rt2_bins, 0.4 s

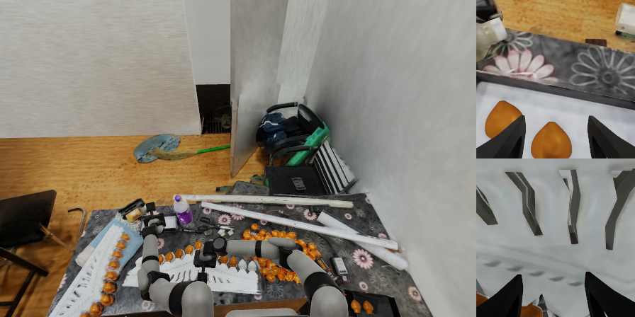R 325 197 66, 0 1 -100, 8 100 1, 48. L 578 486 70, 70 17 -70, 25 -97 2, 47. Camera -60 74 1213, 69 -3 -73, -4 -100 1

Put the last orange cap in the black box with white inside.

0 128 128 128 128 128 128 120 119 127 138 125 142 123 119
